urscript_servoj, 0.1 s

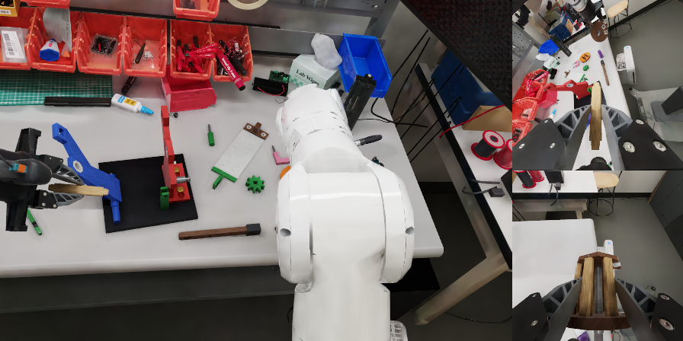R joints 55 -101 -99 -87 -109 -8 -62, 439 -345 138, -5 -56 -82, -100 0 6, 46. L joints 74 40 -78 -119 -73 -9 -50, 375 170 237, 34 -63 -70, -91 -3 -41, 14. Camera -15 -8 858, 60 -15 -79, 0 -98 18
servoj([0.9638, -1.7686, -1.7348, -1.5187, -1.8938, -0.1435, -1.0829]) # right
rq_move(114) # right
servoj([1.2977, 0.7052, -1.3696, -2.0805, -1.2710, -0.1599, -0.8646]) # left
rq_move(210) # left

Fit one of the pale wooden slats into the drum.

servoj([1.0585, -1.7606, -1.6786, -1.5685, -1.8223, -0.2116, -1.0900]) # right
rq_move(255) # right
servoj([1.2910, 0.7272, -1.3648, -2.0818, -1.3564, -0.0763, -0.8613]) # left
rq_move(255) # left
